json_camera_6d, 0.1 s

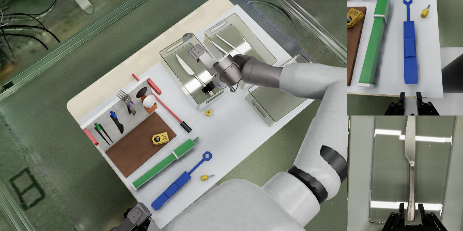R 132 -104 1269, -15 13 98, 77 -61 20, 24. L -93 324 1114, 48 -21 85, 68 70 -22, 20. Camera 1206, 0 -31 -95
{"right": {"position": [0.132, -0.104, 1.269], "rotation": [-0.623, -0.782, 0.005, 0.767, -0.610, 0.200], "gripper": 0.024}, "left": {"position": [-0.093, 0.324, 1.114], "rotation": [0.546, -0.687, -0.480, 0.684, 0.696, -0.218], "gripper": 0.020}}

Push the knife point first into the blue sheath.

{"right": {"position": [0.133, -0.100, 1.273], "rotation": [-0.624, -0.781, 0.007, 0.766, -0.610, 0.201], "gripper": 0.025}, "left": {"position": [-0.093, 0.324, 1.114], "rotation": [0.546, -0.687, -0.480, 0.684, 0.696, -0.218], "gripper": 0.020}}
